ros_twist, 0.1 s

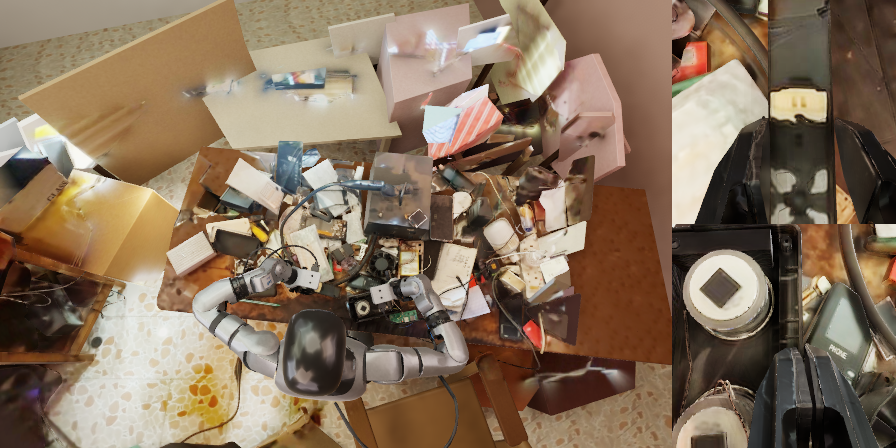R 188 -134 47, -6 65 -76, 94 29 18, 3. L 195 50 60, -12 -59 -80, -98 17 2, 37. Camera 63 -17 1096, 31 1 -95, 6 -100 1

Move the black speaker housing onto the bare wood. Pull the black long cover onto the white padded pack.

right_twist: {linear: {x: -0.010, y: 0.043, z: 0.007}, angular: {x: 0.00, y: 0.04, z: -0.02}}
right_gripper: {position: 0.000}
left_twist: {linear: {x: 0.051, y: 0.005, z: 0.005}, angular: {x: 0.00, y: -0.01, z: -0.22}}
left_gripper: {position: 0.000}
